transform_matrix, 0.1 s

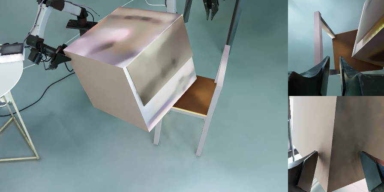R 385 -248 648, 7 92 -39, -98 -1 -18, 82. L 195 513 876, 91 -14 -38, -27 -92 -30, 19. Camera 1708 303 1802, -68 -6 -73, -12 99 4
right matrix: 0.165 -0.984 0.066 0.385 -0.398 -0.005 0.917 -0.248 -0.902 -0.178 -0.393 0.648; gripper: 0.082
left matrix: 0.309 -0.270 0.912 0.195 -0.374 -0.916 -0.145 0.513 0.875 -0.296 -0.384 0.876; gripper: 0.019

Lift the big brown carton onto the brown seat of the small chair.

right matrix: 0.105 -0.991 0.088 0.390 -0.289 0.054 0.956 -0.224 -0.952 -0.126 -0.281 0.719; gripper: 0.076
left matrix: 0.413 -0.114 0.904 0.148 -0.367 -0.929 0.051 0.552 0.833 -0.353 -0.426 0.870; gripper: 0.020
